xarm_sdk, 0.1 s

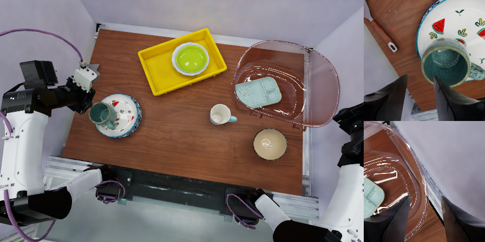R 351 -542 235, 75 -47 -46, -54 -84 -4, 44. L 287 391 183, 45 -5 -89, -46 -87 -18, 38. Camera 134 -12 794, 20 5 -98, 15 -99 -2
right.set_servo_cartesian([351.0, -542.2, 235.0, -175.1, -62.5, -37.3])
right.set_gripper_position(434)
left.set_servo_cartesian([286.9, 391.2, 183.1, -168.7, -24.4, -32.6])
left.set_gripper_position(371)

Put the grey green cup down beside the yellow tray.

right.set_servo_cartesian([351.0, -542.2, 235.0, -175.3, -62.5, -37.2])
right.set_gripper_position(432)
left.set_servo_cartesian([282.3, 392.5, 165.0, -170.6, -24.3, -33.5])
left.set_gripper_position(373)
